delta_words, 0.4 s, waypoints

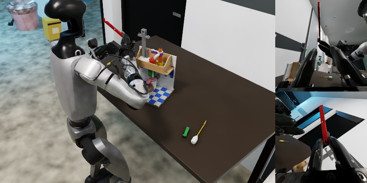R -58 473 1033, -15 -30 94, 41 -89 -22, 14. L -133 520 1065, 62 -72 -32, -54 -10 -84, 34. Camera 783, 0 60 80, 100 0 0

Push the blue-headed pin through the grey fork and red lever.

R right 83 up 56 away 34 tipnear 8 tipright 22 close 14 L left 34 down 74 away 81 tipaway 9 ccw 6 tipleft 29 open 1
